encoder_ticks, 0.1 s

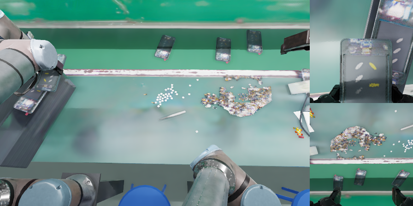R joints 44 -127 110 -94 -70 -41, 373 -370 427, 50 -2 -87, 1 100 -1, 87. L joints 90 -91 116 -121 -89 6, 475 446 169, 11 2 -99, 9 100 3, 86. Camera 71 -16 754, 41 2 -91, 2 -100 -1
2546,606,3295,974,1251,1581,87,3075,1014,3367,673,1038,2116,86

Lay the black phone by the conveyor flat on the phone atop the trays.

2546,606,3295,974,1251,1581,87,3169,973,3399,742,1029,2334,46
